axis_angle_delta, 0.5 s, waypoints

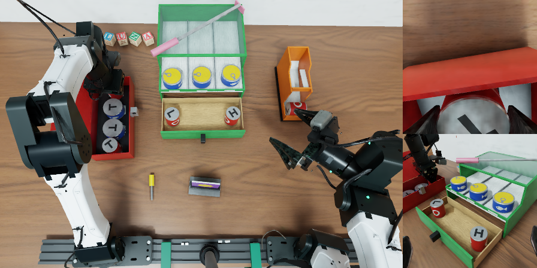R 277 -168 236, 66 73 -21, 74 -67 1, 94. L 464 300 46, 12 -2 -99, -8 -100 1, 53. Camera 72 39 785, 32 -2 -95, 0 -100 3

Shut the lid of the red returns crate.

right position: 0.0 0.0 0.0; rotation: -0.30 0.23 -0.93 0.1; gripper: 9.4
left position: -5.3 2.8 12.7; rotation: -0.55 -0.83 0.10 9.4; gripper: 5.2
